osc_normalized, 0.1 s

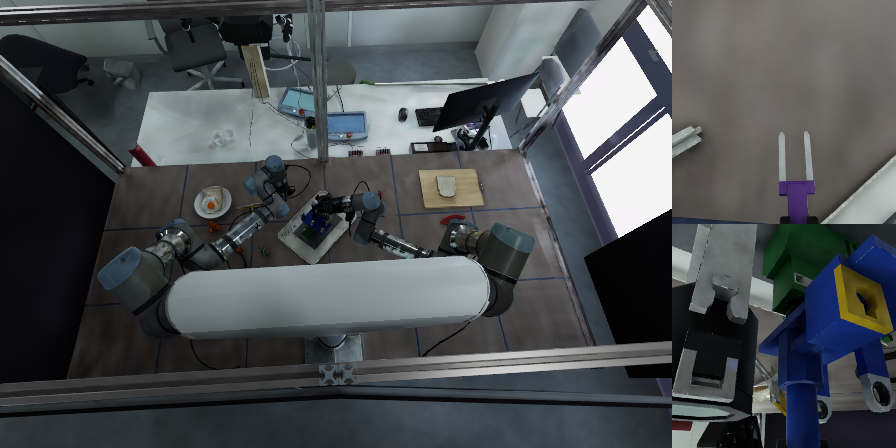R 554 50 227, 19 85 -50, -98 22 0, 23. L 673 205 136, 0 0 -100, 9 -100 0, 13. Camera -192 -6 1651, 42 -3 -91, -7 -100 0

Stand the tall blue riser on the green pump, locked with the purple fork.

[0.000, 0.000, 0.000, 0.000, 0.000, 0.000, 0.99, 0.000, 0.000, 0.000, 0.000, 0.000, 0.000, 1.00]
